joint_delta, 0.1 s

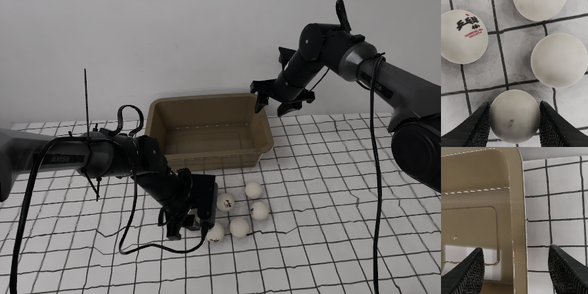R joints 17 135 -126 11 61 13, 535 -99 125, 33 28 -90, 6 -96 -28, 51. L joints -26 111 -60 -31 35 93, 307 78 23, 5 -31 -95, -99 8 -8, 38. Camera 13 11 546, 69 2 -73, -1 -100 -3

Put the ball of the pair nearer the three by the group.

R500500500500500500501 L502489491513519488495
